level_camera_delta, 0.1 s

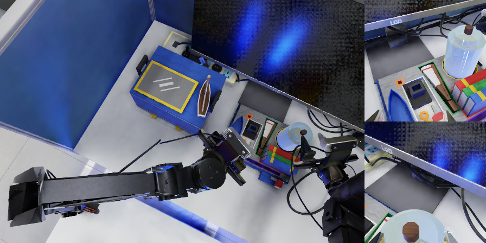R 365 664 141, -13 37 92, 99 0 14, 43. L 147 636 123, 72 40 57, 62 1 -79, 45. Camera 828, 0 96 28, 100 0 0

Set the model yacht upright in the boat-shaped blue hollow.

R491486480490507502501 L467498500498484501499
